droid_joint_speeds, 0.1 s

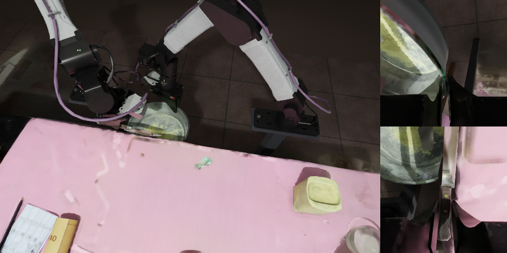R joints 41 48 19 -45 -11 -47, 98 -216 22, 9 34 -94, 100 -2 8, 18. L joints -105 135 86 -41 -17 3, -45 -69 -62, 29 -8 -96, -91 30 -30, 6. Camera 409 71 637, -48 -8 -87, -17 99 0

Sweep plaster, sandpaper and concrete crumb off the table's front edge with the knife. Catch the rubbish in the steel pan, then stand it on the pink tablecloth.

[0.12, -0.01, 0.42, -0.47, -0.02, 0.07, 1.00, 0.00, 0.00, 0.00, 0.00, 0.00, 0.00, 1.00]
